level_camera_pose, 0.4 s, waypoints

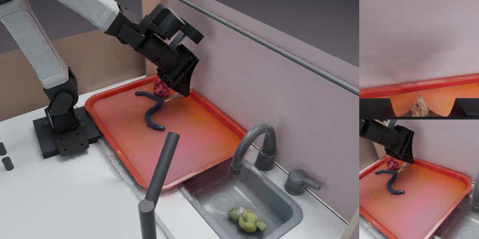R 8 497 741, 63 71 30, 44 -1 -90, 25. Camera 557, 0 63 78, 100 0 0
R502624435563571530544499410025

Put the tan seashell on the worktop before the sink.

R505614419568569524535498407014
